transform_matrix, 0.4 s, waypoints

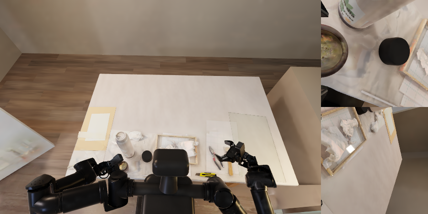R 286 -315 219, 57 71 -42, 78 -63 -1, 107. L 177 303 64, 28 -49 -82, -86 -51 1, 100. Camera -113 18 1270, 55 4 -83, 5 -100 -1
right matrix: 0.270 0.776 0.570 0.286 0.325 -0.630 0.705 -0.315 0.907 -0.005 -0.422 0.219; gripper: 0.107
left matrix: 0.423 -0.861 0.282 0.177 -0.708 -0.509 -0.490 0.303 0.565 0.007 -0.825 0.064; gripper: 0.100

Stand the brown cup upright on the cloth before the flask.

right matrix: 0.270 0.776 0.569 0.286 0.324 -0.630 0.706 -0.314 0.907 -0.006 -0.421 0.219
left matrix: 0.424 -0.858 0.291 0.158 -0.709 -0.514 -0.483 0.344 0.564 -0.001 -0.826 0.141
